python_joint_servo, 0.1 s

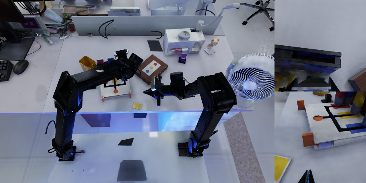R joints 11 103 36 23 -62 -43, 296 -84 54, 12 93 -34, 99 -13 1, 0. L joints -43 119 93 -32 -39 -46, 435 38 97, 69 18 -70, 25 -97 0, 35. Camera -121 -16 832, 48 -2 -88, -3 -100 1
right.servo_j([0.194, 1.793, 0.628, 0.400, -1.090, -0.754])
right.gripper.move(0.000)
left.servo_j([-0.753, 2.077, 1.620, -0.552, -0.688, -0.806])
left.gripper.move(0.035)

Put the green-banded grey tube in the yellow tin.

left.servo_j([-0.781, 2.024, 1.542, -0.528, -0.690, -0.808])
left.gripper.move(0.024)
